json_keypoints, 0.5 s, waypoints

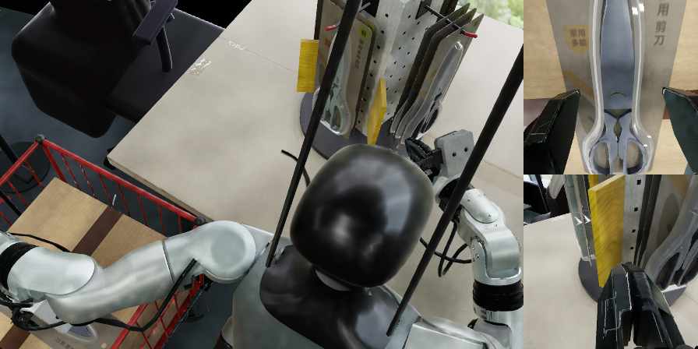R 319 10 170, 55 82 -18, 83 -56 -2, 0. L -165 402 3, 0 -1 -100, -100 0 0, 59. Camera -213 -34 870, 44 27 -86, 52 -86 0
{"right": {"points": [253.8, -88.2, 191.5, 311.0, 15.6, 170.3, 327.6, 4.5, 169.9]}, "left": {"points": [-165.5, 402.9, 122.9, -204.7, 401.5, 2.9, -126.2, 401.5, 3.0]}}

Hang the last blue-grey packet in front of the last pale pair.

{"right": {"points": [253.6, -88.0, 191.6, 310.7, 15.9, 170.3, 327.3, 4.8, 169.9]}, "left": {"points": [-166.7, 401.1, 110.6, -205.2, 398.9, -9.7, -125.9, 400.3, -9.0]}}
